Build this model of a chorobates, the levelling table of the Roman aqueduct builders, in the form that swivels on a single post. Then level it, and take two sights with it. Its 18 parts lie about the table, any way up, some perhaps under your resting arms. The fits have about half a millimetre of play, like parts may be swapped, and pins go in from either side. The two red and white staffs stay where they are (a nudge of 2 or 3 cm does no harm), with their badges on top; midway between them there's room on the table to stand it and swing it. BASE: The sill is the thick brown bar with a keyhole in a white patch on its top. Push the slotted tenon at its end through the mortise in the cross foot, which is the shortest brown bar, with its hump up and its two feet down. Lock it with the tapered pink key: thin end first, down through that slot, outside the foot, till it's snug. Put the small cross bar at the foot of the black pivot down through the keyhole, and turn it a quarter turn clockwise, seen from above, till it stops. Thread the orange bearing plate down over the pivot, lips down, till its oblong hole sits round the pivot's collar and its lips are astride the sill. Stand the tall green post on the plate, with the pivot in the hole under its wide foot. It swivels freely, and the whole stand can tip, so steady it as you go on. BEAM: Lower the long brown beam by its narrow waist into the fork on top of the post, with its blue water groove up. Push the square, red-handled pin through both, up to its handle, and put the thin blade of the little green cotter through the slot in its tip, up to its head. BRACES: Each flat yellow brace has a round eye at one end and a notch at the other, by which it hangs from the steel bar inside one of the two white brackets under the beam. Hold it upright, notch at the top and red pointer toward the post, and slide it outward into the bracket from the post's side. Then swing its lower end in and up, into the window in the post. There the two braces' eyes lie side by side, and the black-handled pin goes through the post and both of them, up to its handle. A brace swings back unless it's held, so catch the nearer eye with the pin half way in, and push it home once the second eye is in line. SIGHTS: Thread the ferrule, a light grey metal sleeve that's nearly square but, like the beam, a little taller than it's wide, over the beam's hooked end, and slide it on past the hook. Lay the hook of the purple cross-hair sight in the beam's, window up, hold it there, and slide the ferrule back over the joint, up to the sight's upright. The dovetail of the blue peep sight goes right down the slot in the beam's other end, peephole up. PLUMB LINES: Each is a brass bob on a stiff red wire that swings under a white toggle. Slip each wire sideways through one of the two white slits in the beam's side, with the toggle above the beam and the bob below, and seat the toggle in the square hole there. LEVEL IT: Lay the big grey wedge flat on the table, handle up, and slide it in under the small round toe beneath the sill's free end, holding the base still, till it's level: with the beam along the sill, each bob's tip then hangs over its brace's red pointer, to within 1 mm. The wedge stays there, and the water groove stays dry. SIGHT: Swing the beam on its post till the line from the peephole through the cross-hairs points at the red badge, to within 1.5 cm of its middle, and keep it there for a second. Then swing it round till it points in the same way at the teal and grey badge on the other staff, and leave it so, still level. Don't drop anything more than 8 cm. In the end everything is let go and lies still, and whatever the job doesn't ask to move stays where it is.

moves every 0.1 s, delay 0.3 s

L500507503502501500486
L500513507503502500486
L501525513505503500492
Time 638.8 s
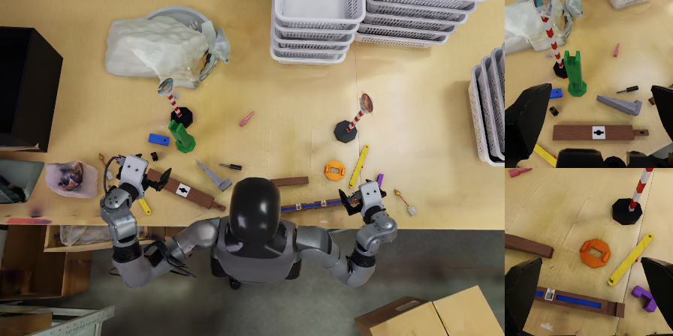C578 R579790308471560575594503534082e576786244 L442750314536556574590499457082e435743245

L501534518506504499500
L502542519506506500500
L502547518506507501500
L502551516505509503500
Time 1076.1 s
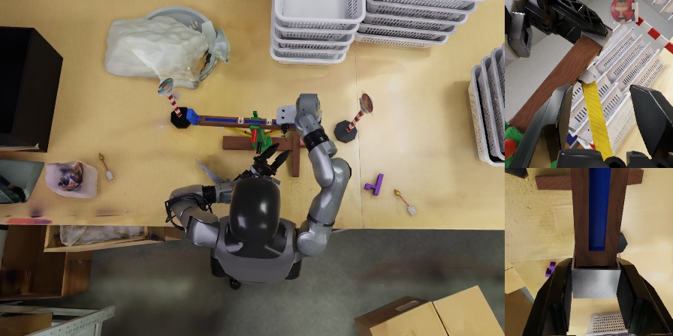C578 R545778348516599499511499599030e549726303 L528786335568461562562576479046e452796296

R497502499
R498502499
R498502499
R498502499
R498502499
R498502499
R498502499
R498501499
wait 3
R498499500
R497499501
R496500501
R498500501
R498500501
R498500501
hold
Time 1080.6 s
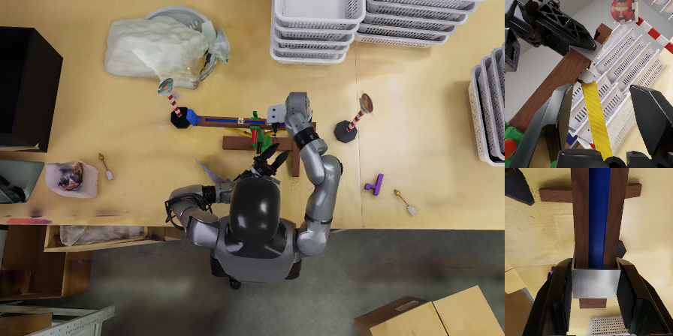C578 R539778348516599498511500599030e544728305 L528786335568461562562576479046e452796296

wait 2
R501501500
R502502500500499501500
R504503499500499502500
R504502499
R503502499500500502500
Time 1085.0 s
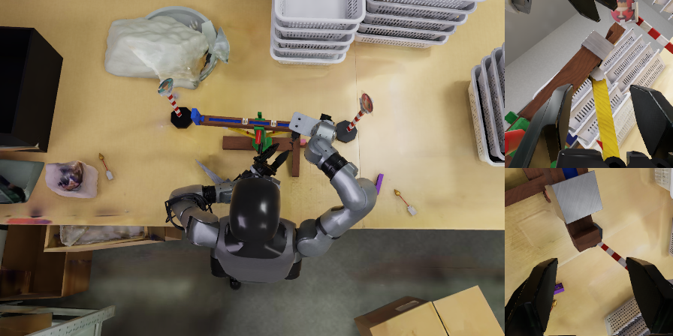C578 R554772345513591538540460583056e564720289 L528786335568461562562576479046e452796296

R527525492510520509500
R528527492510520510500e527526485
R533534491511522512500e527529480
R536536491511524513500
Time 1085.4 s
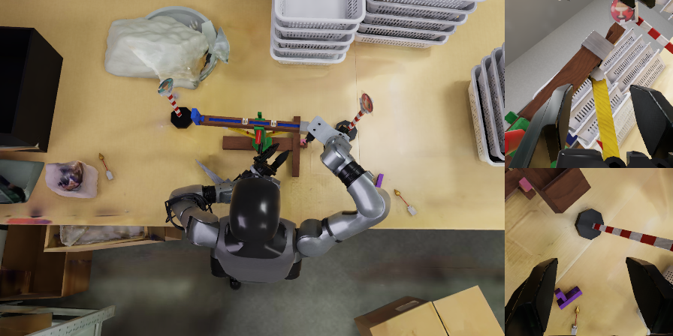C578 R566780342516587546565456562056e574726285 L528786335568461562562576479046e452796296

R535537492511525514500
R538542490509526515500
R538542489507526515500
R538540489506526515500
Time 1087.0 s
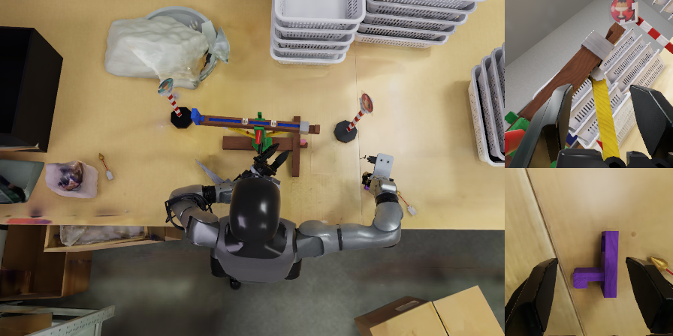C578 R607823322521591536594490468056e588750273 L528786335568461562562576479046e452796296

R510500490491499502500
R509500488491498501500
R507501489492498501500
R506501490493498500500
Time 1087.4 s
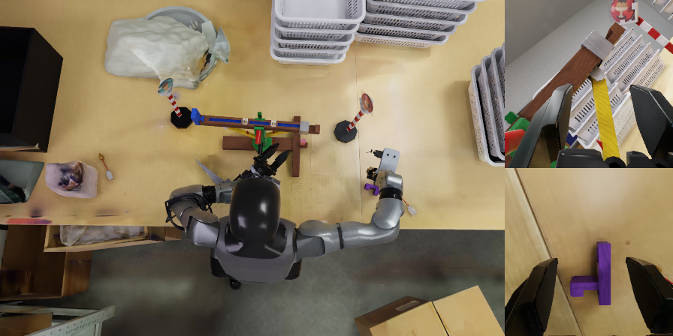C578 R610822323518593532594493466056e588752276 L528786335568461562562576479046e452796296

R504501493495499500500
R503501494496499500500
R501502496e501506499
R500501497e501505498
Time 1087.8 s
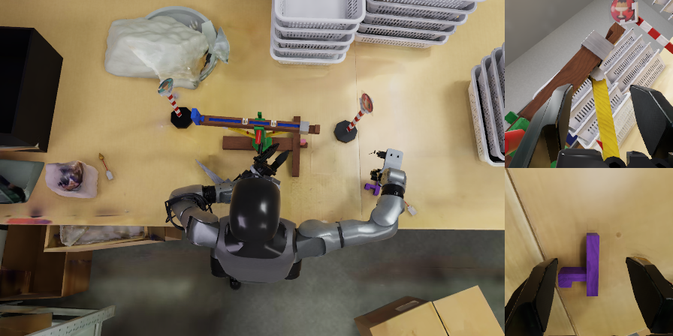C578 R612821321517595525595491469056e588753278 L528786335568461562562576479046e452796296

hold
R500496504
hold
hold
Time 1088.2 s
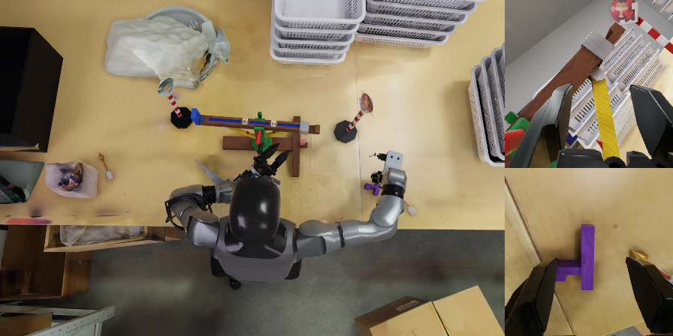C578 R613822319516596521595491469056e588754278 L528786335568461562562576479046e452796296

hold
hold
hold
hold
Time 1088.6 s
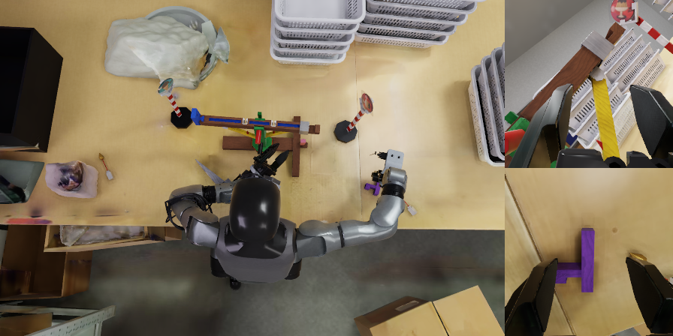C578 R613822319517596522595491469056e588754278 L528786335568461562562576479046e452796296

hold
R500508501500500500482
R501515501500501500482
R502521503500501500489
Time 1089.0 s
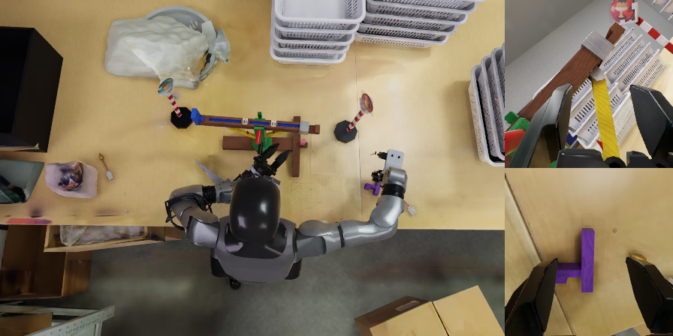C578 R613821319517596522595491470056e588754278 L528786335568461562562576479046e452796296

R505521502
R505518501
R506514500
R505511499
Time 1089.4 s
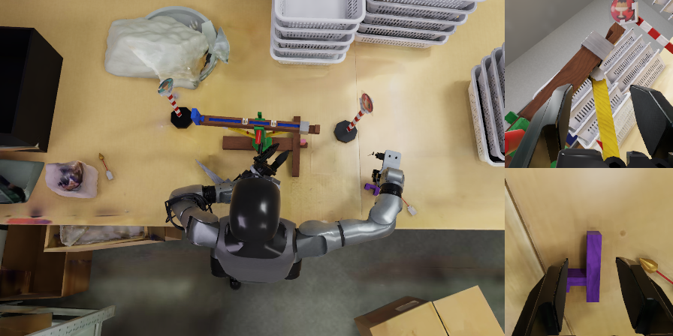C578 R612827320515596522595492470038e587757280 L528786335568461562562576479046e452796296

R504510499
R503506499
R502502499
R502501499
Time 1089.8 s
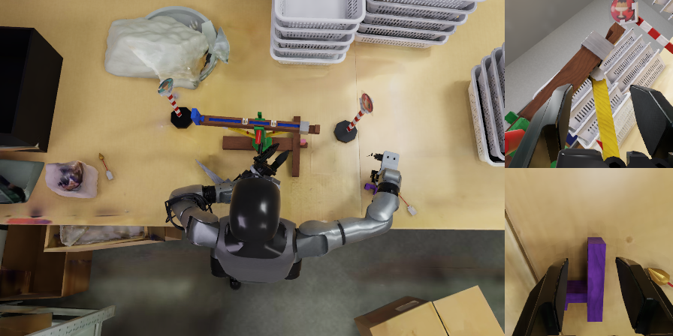C578 R613832321516596522595492469038e587761281 L528786335568461562562576479046e452796296

hold
R502501499
hold
hold
hold
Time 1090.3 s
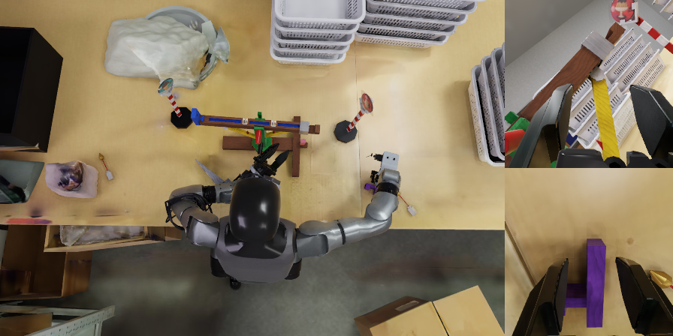C578 R613833321516596522595491469038e587762282 L528786335568461562562576479046e452796296

hold
hold
R500500500500501499462
R500499501500501499462
R499499501500500500477
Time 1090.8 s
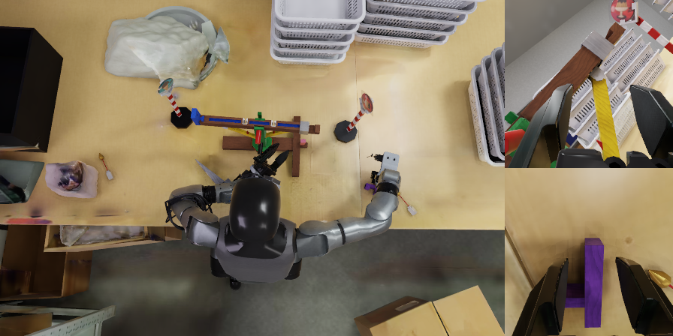C578 R614833320516596521595491469038e587762282 L528786335568461562562576479046e452796296

R499499500500500500487
R499500500500500501487
R498500501500500501487
hold
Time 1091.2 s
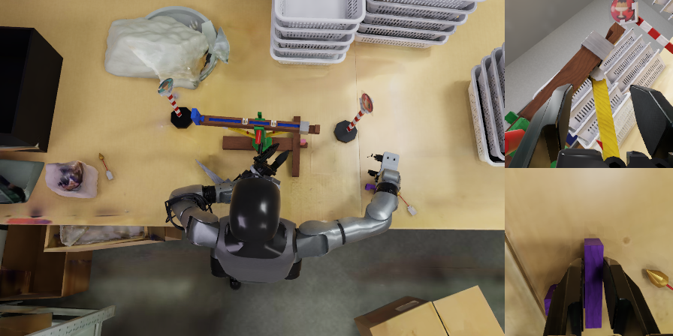C578 R614833320518596521595489469014e587762282 L528786335568461562562576479046e452796296

hold
hold
hold
R500492500 L505499494497499499512
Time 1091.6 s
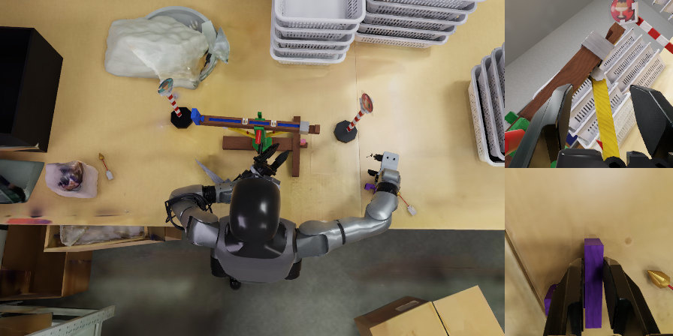C578 R614833320517596521595490469014e587762282 L528786335568461562562576479046e452796296

R500485500 L510497489494498498512
R496475502503500500490 L513495486489499498506
R493469505507499499490 L513493486487500499500
R488470510511498498490 L512492490483502501500
R483476516514497498490 L511491493480504503500
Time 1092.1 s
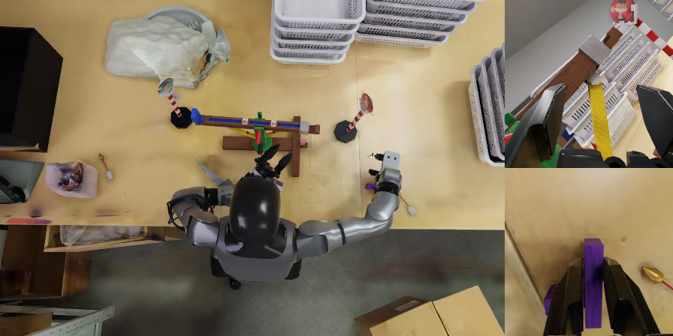C578 R614830320517596521595490469014e587760281 L530786333567463565564573476057e454798295

R483480517514497498490 L507491498480505504500
R485479517514498498490 L506490499482506503500
R485480515513498498490 L504491501483506503500
R486481514513498498490 L504490502484506503500
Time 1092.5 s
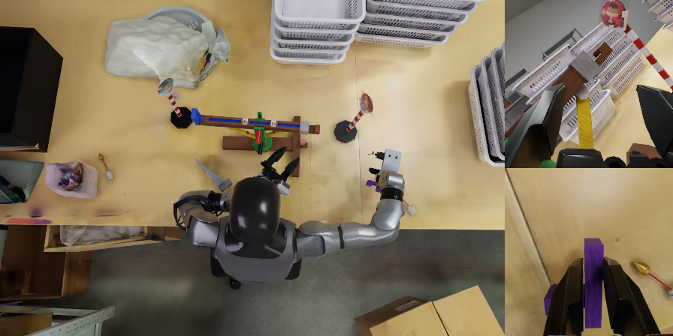C578 R611821322520593531595490470014e588752275 L534782329569477569562568461057e459800295

R484479515514497497490 L503490504485506504500
R487477516514494496490 L502491505485507504500
R489484512510495497490 L500496504490504504500
R494490509506498499490 L499500502495502502500
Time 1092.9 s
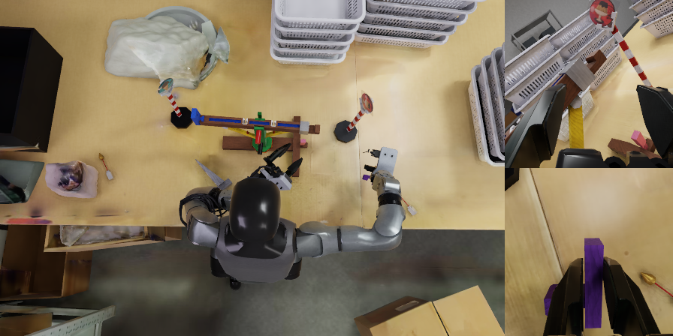C578 R607815326522587545595491471014e588747271 L536778330575492566557560444057e464800297

R498496504 L500503500
R501497502 L501502500
R501497502
R501497501 L500502500
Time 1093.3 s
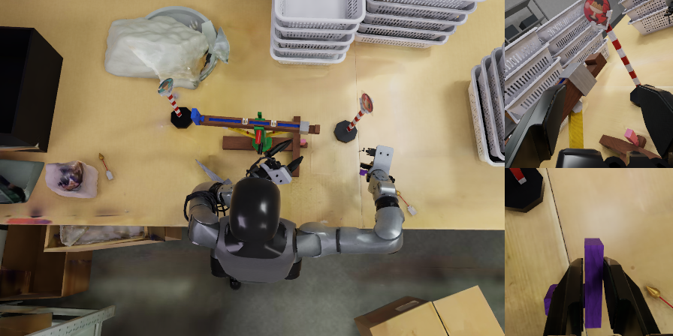C578 R604811329521582554596492475014e587744269 L537775331578501563552556435057e468799300

R501498501 L500503500
R501498501 L500502500
R501497501 L500503500
R501498501 L500503500
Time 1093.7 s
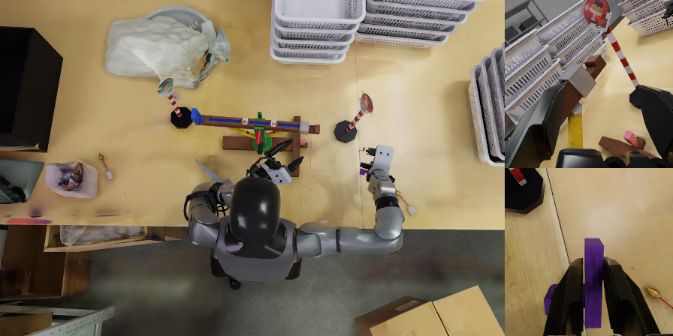C578 R604811329521581554596492474014e587744269 L537775331578500563552555435057e468799300

R501498501 L500502500
R501497501
R501497501 L501502500
R501498501 L501502500
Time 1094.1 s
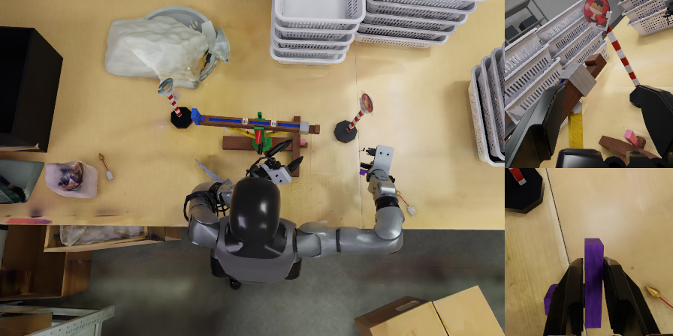C578 R604811329521581554596492474014e587744269 L537775331578500563552555435057e467799300

R501498501e500499500 L500502500
R500499500e500500500 L500503500
R500500500e500500500 L501502500
Re500500500 L501502499
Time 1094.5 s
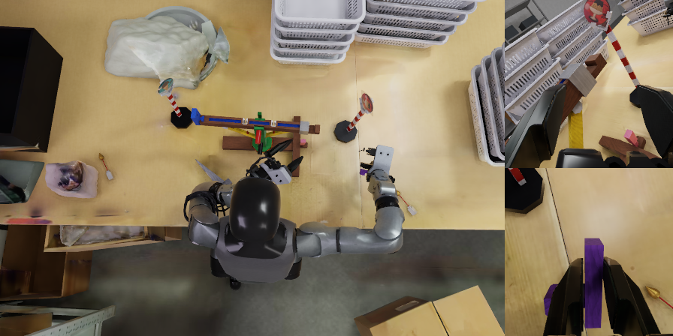C578 R604811329521581554596492474014e587744269 L536775331578500563552555435057e467799300

L501502500
L500502500
L500502500
L501502500
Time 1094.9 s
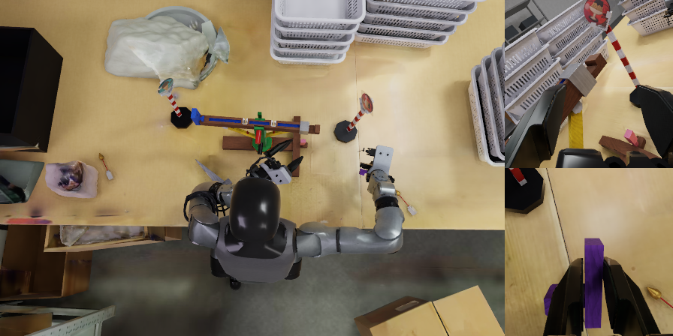C578 R603811329521581554596492474014e587744269 L536775331578500563552555435057e467799300

R500498501 L501502500
R500498501 L500502500
R500498501 L501502500
R500498501 L500503500
L500502500
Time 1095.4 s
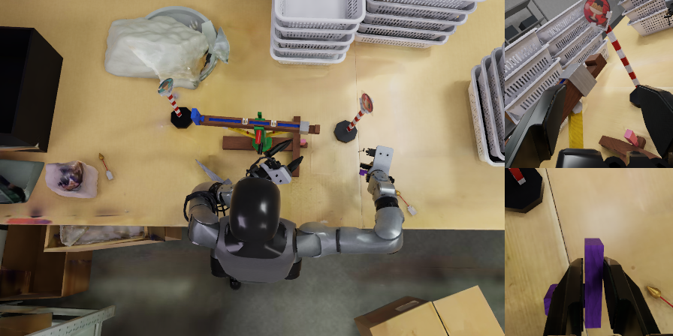C578 R603811329522581554596492474014e587744269 L536775331578500563552555435057e467799300

L501502499
L501502499
L501502500
L501502500
L500502500e501500500
L500500500e500500500
Le500500500
Le500500500
hold
